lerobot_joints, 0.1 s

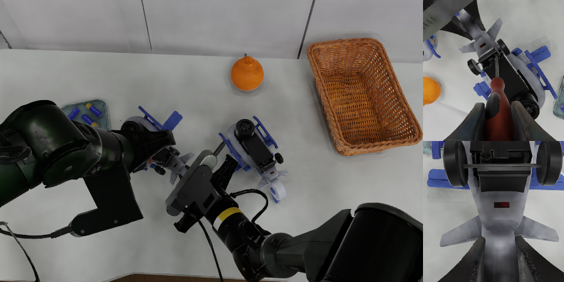R joints 60 123 -44 25 -53 -35, 303 69 100, 71 58 -41, 71 -55 44, 16. L joints -42 75 -59 10 54 117, 257 134 250, 42 -14 -90, -27 92 -27, 18. Camera 16 0 761, 48 4 -88, 7 -100 0
{"right_j1.pos": 59.6, "right_j2.pos": 123.0, "right_j3.pos": -43.9, "right_j4.pos": 24.7, "right_j5.pos": -52.8, "right_j6.pos": -34.8, "right_grip.pos": 16, "left_j1.pos": -41.7, "left_j2.pos": 74.8, "left_j3.pos": -58.9, "left_j4.pos": 10.4, "left_j5.pos": 54.5, "left_j6.pos": 117.3, "left_grip.pos": 18}

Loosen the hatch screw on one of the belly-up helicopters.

{"right_j1.pos": 59.5, "right_j2.pos": 123.1, "right_j3.pos": -43.8, "right_j4.pos": 24.5, "right_j5.pos": -53.0, "right_j6.pos": -34.7, "right_grip.pos": 0, "left_j1.pos": -41.3, "left_j2.pos": 75.4, "left_j3.pos": -58.4, "left_j4.pos": 10.3, "left_j5.pos": 53.2, "left_j6.pos": 117.6, "left_grip.pos": 0}
